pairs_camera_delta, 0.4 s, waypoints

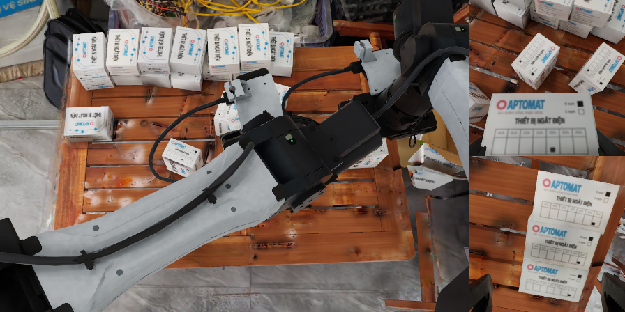R 209 -38 647, -6 25 97, 97 -21 11, 77. L 26 -31 605, -19 -32 93, 94 -34 8, 51. Camera 703, 0 -33 -95

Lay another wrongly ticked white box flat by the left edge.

R: position x=-40 y=-16 z=-26 rotation rx=+3.5 ry=-6.0 rz=-11.7 grip=+1 | L: position x=-49 y=-14 z=-44 rotation rx=-7.7 ry=+13.1 rz=-17.4 grip=-41
